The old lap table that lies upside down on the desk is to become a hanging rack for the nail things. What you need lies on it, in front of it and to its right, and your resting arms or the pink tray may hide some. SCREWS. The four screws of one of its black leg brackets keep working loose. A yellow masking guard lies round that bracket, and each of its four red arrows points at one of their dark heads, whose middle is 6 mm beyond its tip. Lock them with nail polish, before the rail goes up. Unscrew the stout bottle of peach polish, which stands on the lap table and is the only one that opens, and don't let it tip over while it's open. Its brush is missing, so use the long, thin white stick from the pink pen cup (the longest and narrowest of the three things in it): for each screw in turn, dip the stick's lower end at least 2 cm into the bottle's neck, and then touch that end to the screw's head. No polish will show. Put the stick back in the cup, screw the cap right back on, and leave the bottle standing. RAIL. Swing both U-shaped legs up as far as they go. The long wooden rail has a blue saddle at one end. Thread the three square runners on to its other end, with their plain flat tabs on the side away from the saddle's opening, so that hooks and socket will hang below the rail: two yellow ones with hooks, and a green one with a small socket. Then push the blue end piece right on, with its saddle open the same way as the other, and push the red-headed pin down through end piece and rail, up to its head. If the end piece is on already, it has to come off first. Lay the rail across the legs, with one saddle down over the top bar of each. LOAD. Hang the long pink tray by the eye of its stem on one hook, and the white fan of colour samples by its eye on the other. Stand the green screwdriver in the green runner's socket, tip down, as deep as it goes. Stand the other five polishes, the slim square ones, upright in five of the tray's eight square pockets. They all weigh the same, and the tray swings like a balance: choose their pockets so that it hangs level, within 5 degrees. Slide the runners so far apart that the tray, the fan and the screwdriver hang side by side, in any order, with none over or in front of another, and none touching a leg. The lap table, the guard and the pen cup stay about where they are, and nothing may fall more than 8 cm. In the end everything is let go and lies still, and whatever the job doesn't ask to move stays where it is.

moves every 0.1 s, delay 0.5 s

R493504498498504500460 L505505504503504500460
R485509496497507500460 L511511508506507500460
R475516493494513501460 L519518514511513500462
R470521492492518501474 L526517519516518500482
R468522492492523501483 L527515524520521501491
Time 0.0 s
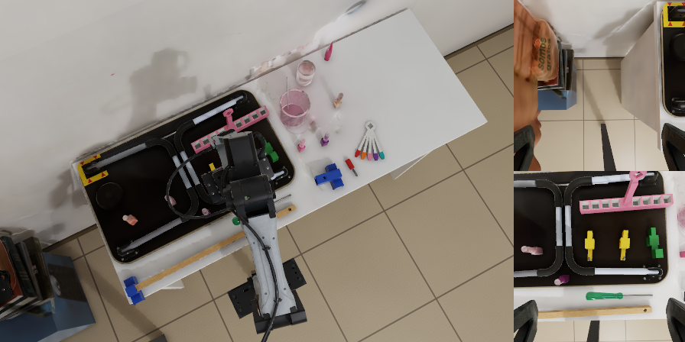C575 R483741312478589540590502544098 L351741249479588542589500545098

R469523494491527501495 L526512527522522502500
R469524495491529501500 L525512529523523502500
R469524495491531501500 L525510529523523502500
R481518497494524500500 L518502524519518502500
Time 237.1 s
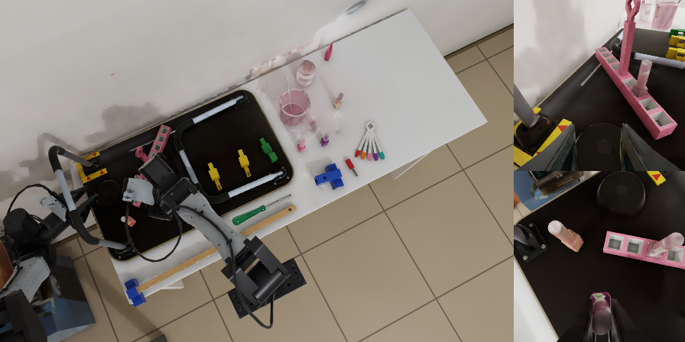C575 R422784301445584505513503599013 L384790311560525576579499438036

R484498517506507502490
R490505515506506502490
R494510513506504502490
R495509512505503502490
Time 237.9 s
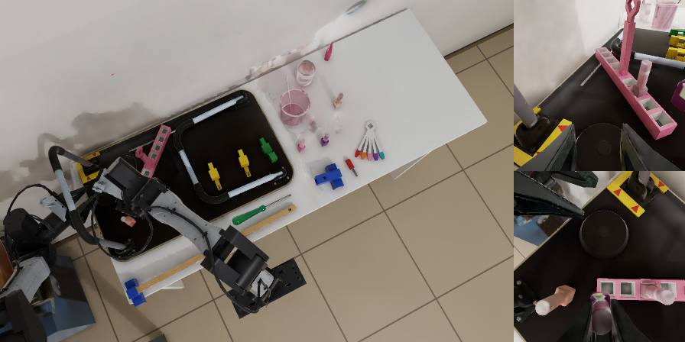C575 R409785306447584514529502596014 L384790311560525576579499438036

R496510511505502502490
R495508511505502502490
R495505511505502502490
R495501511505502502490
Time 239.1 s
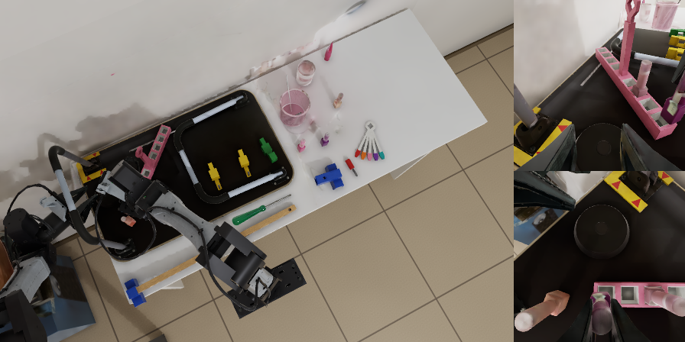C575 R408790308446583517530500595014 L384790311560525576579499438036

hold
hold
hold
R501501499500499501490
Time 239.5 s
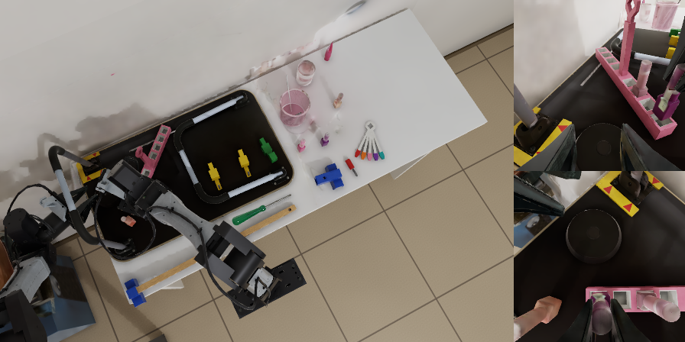C575 R408790309447582520532498595014 L384790311560525576579499438036

R502502499500499502490
R503503499500499503490
R503502499499499504490
R502499500500499504490
R502501498499499503490
R503503497
R504504498
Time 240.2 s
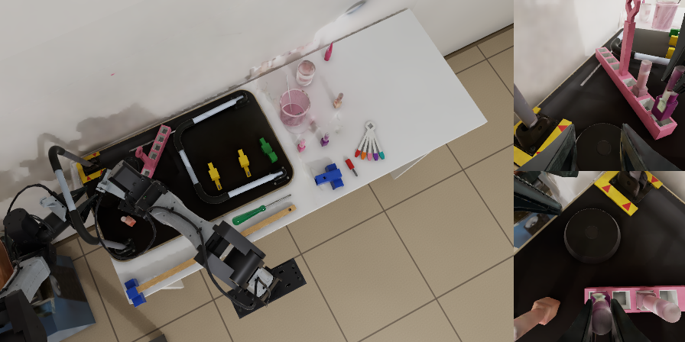C575 R408792309446582520532498595014 L384790311560525576579499438036

R505506498
R505508497
R506508497
R507508497
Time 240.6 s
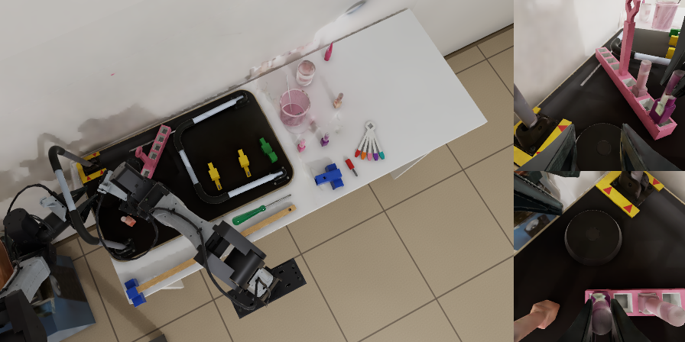C575 R407792309444580520532498595014 L384790311560525576579499438036

R508508497497500498490
R508508497497500498490
R508508497497500498490
R508507497497500497490
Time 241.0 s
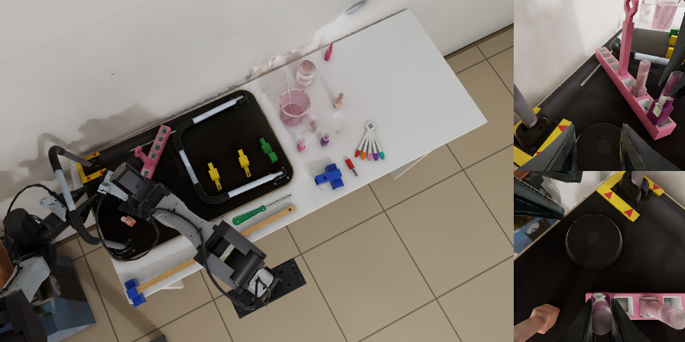C575 R406792309442579521531498595014 L384790311560525576579499438036

R507507497498500497490
R507507497498500496490
R506507497498500497490
R505506498499500497490
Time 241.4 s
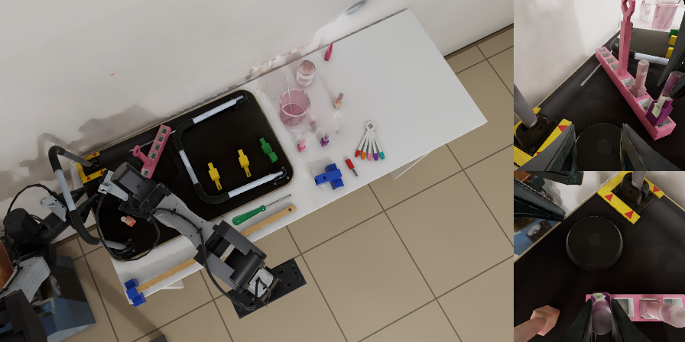C575 R407792309441578520531499595014 L384790311560525576579499438036

R505506498499500497490
R505506498499500497490
R505506498499500497490
R505506498499500497490
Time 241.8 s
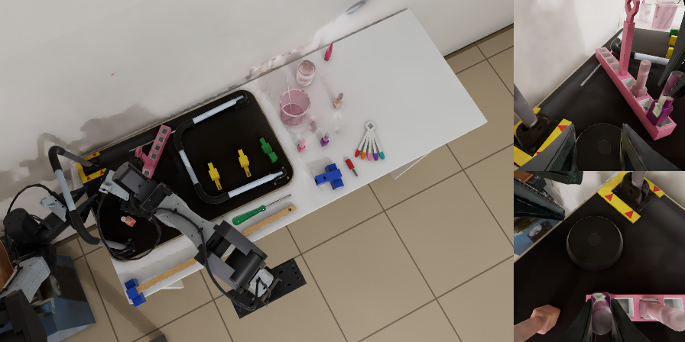C575 R407792309441578520531499595014 L384790311560525576579499438036

R505505498499500497490
R504505497499500497490
R504505497
R504505497
R504505497
R504501497498500497490
R504497496498500496490
R503493496498500495490
R501489497498500496490
R496487500
R482474509505499508490
R478473512506500510490
R477473512507500511490
R476474512507500511490
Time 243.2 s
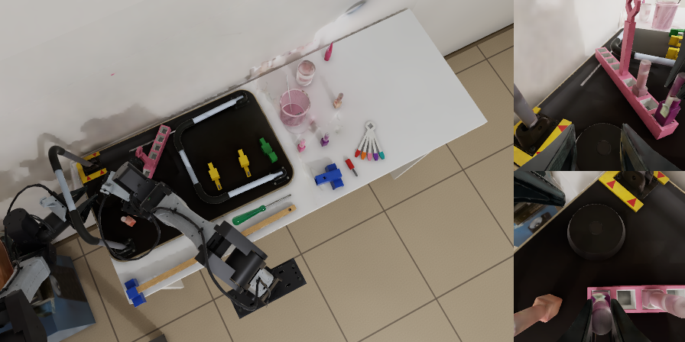C575 R413796306452587514532502595014 L384790311560525576579499438036

R476476513507500512490
R476477514507500511490
R477480513507500511490
R477480513507500511490
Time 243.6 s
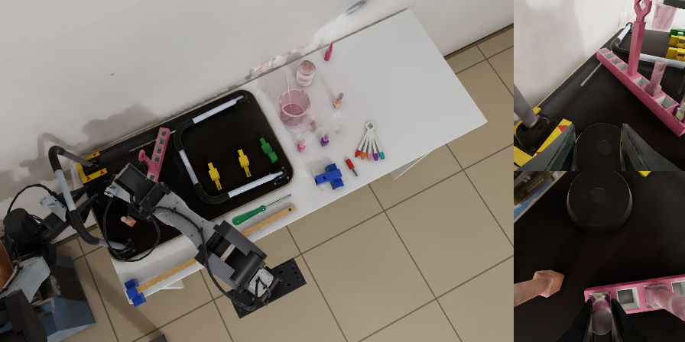C575 R414796305454588513532502595014 L384790311560525576579499438036

R477480513507500512490
R477480513507500512490
R477480513507500512490
R477480513507500512490
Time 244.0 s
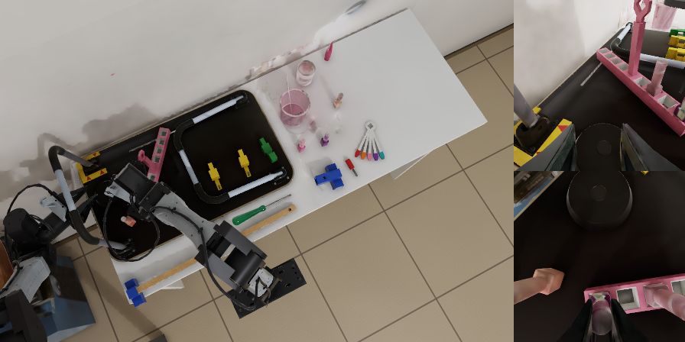C575 R414796305454588513532502595014 L384790311560525576579499438036

R477480513507500512490
R477480513507500511490
R478481512507500511490
R481482510506500510490
R484485509505499508490
R489487507504499506490
R492491504503499504490
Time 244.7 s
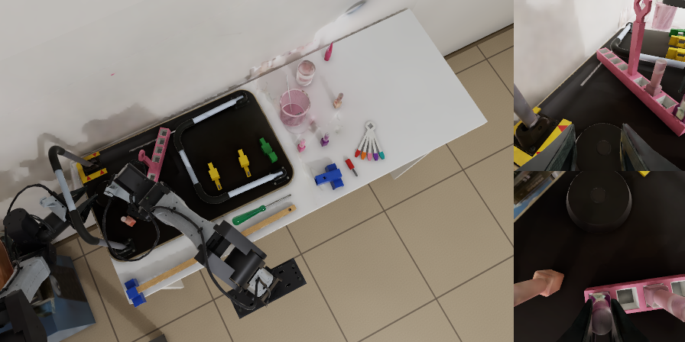C575 R414795306453587514532502595014 L384790311560525576579499438036

R497496502
hold
R502502498
R503502497
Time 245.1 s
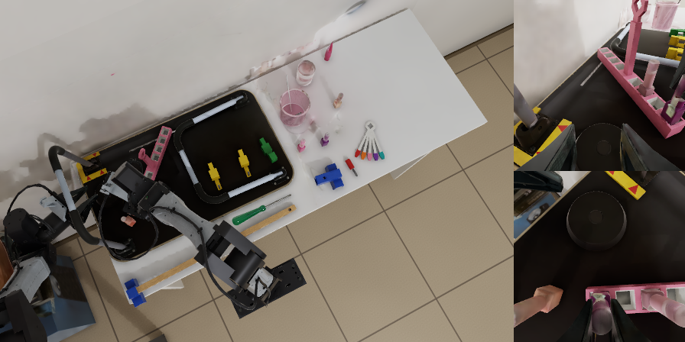C575 R409792308448583517532500595014 L384790311560525576579499438036

R503502497
R503502497
R503502497
R503502498
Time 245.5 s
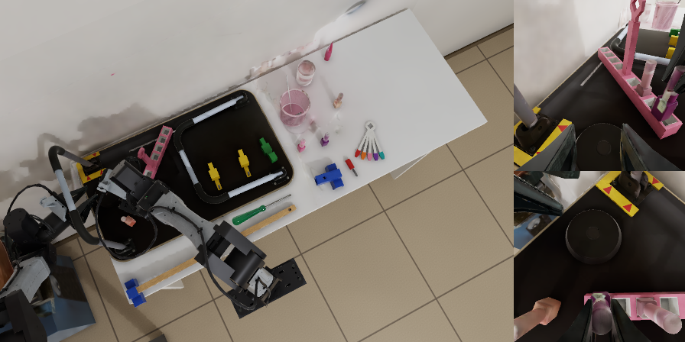C575 R408791309445582519532499595014 L384790311560525576579499438036

R503502498
R502502498
R502501498
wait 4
R502499499500500501490
R503499499
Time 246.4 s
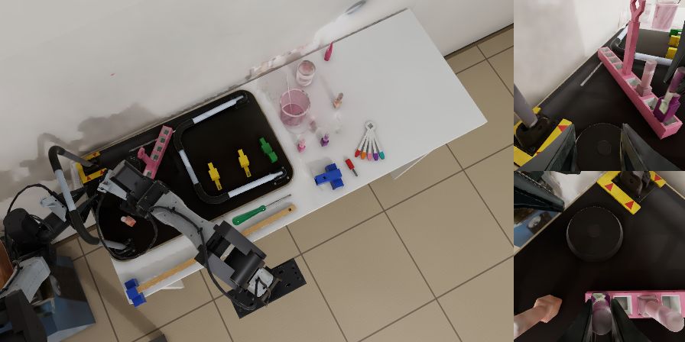C575 R408791308446582518531500595014 L384790311560525576579499438036

R503497499500500503490
R503496500500500504490
R503494502500500504490
R502494502500500505490
R501495503500500504490
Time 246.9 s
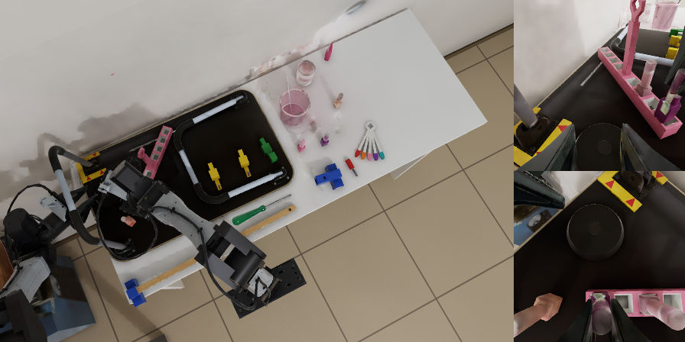C575 R409792308446583518531500595014 L384790311560525576579499438036

R501495505501501503490
R500495507501501503490
R500495507501501503490
R500495508501502503490
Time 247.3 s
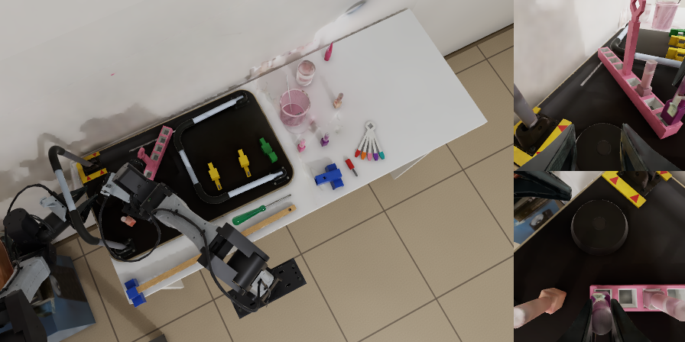C575 R410792306445582516530501595014 L384790311560525576579499438036

R500495507
R499495505
R499497502
hold
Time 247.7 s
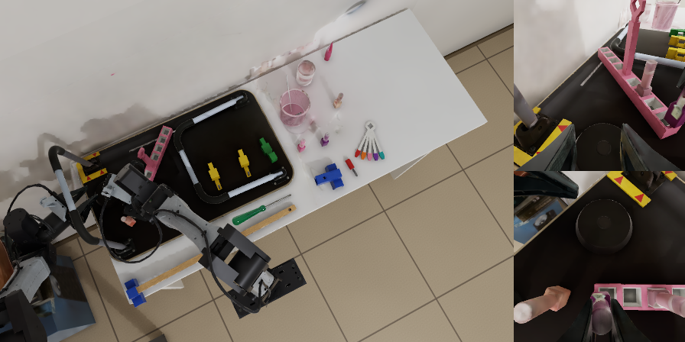C575 R410792306444581515530502596014 L384790311560525576579499438036

hold
hold
hold
R500502499500500498490
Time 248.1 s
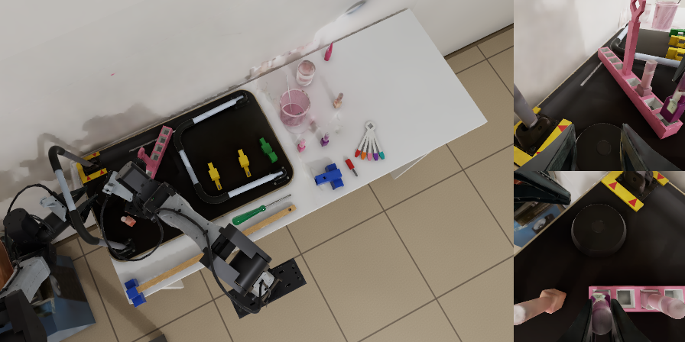C575 R410790307442580517530502595014 L384790311560525576579499438036

R499503498500500496490
R499505498500500497490
R499507499500500497490
R499508500
R499509500
R499511500
R499513500500500497490
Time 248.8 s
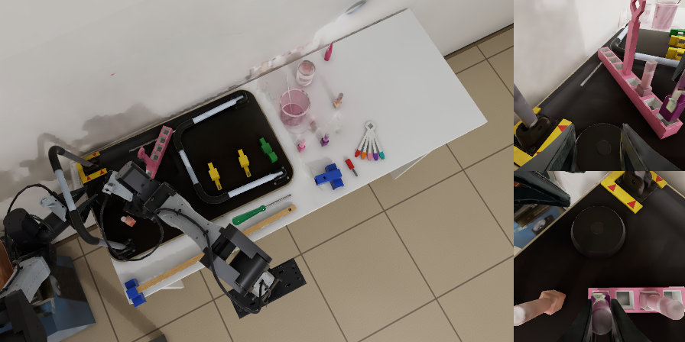C575 R410790307443580517530502595014 L384790311560525576579499438036

R499513500500500497490
R500513500500500497490
R500512500499500497490
R500512499499500496490
R499512499499500496490
R499512498499500496490
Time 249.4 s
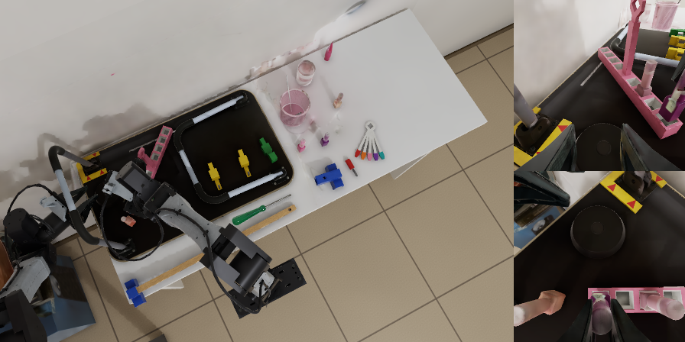C575 R410790307442580517530501595014 L384790311560525576579499438036

R500510500499500497490
R499506499
R499501499
hold
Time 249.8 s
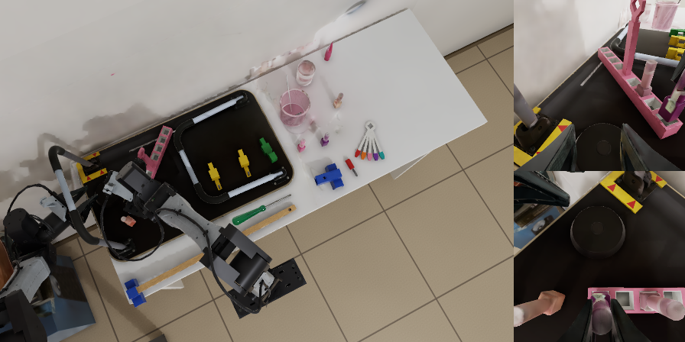C575 R410791307442580517530501595014 L384790311560525576579499438036

hold
hold
hold
R499501500
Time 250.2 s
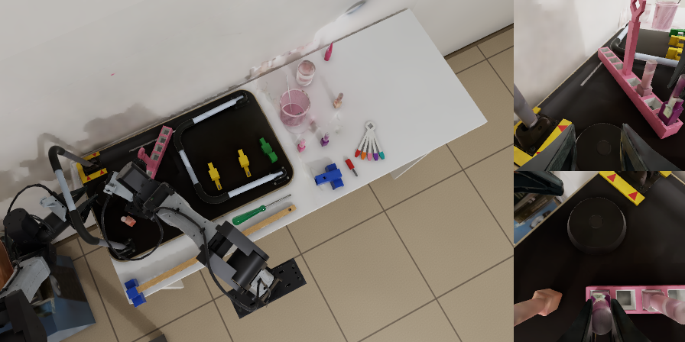C575 R410794307444581517531501595014 L384790311560525576579499438036

R499504500
R500507500
R500508500
R500506500501500500514
R500505500501500501511
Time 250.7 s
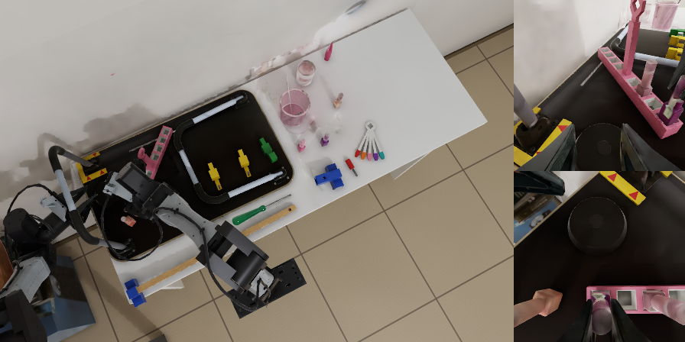C575 R410794307445582517531501595014 L384790311560525576579499438036

R501505499501500500509
R501505499
R502506498
R502506498
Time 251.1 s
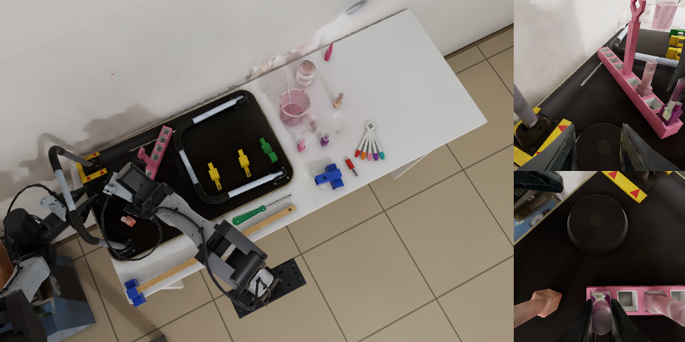C575 R410795307445582516531501595015 L384790311560525576579499438036

R508498498
R513488497
R517479497500501501500
R521470496
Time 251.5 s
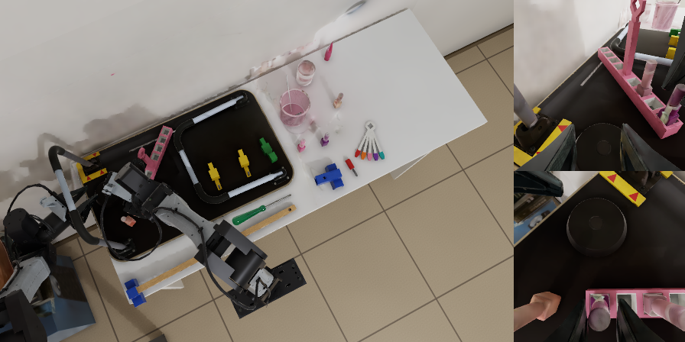C575 R410795308445581517531501595025 L384790311560525576579499438036

R527467500500502501500
R531470504499503500500
R540481507499504499508
R545488508498505499508
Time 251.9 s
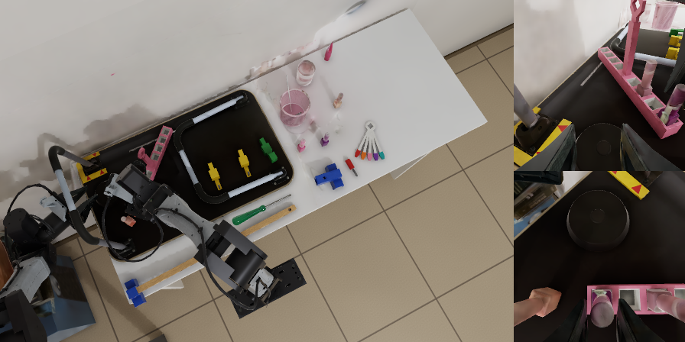C575 R412794306445582517531501595025 L384790311560525576579499438036

R548493508499506500505
R547495509499507500500
R546496509499506501500
R545495510499506501500
